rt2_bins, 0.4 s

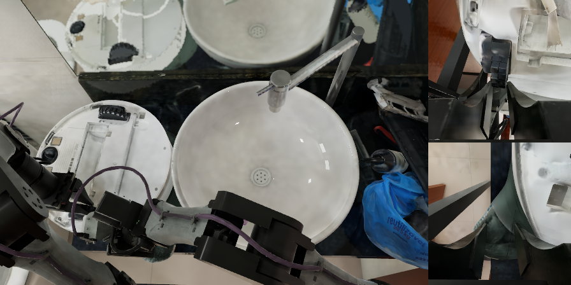R 138 249 41, -5 48 -87, 100 4 -3, 40. L 197 364 126, -20 -22 -95, 97 -20 -16, 21. Camera -2 7 930, 41 8 -91, 3 -100 -7

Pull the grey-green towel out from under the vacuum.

0 129 137 126 129 128 126 137 128 128 128 128 129 127 255
